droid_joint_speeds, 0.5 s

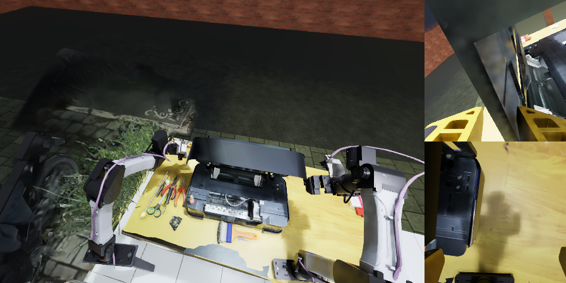R joints -12 75 98 -92 -5 -15, 236 -437 310, 35 1 -94, 5 -100 1, 94. L joints -21 120 79 36 67 30, 422 69 237, 3 -100 -3, -90 -1 -44, 27. Camera -86 -23 904, 65 3 -76, 7 -100 3

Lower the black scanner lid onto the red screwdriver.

[0.00, 0.00, 0.00, 0.04, -0.01, 0.00, 0.00, -0.04, -0.09, -0.40, 0.33, 0.03, 0.64, 0.79]
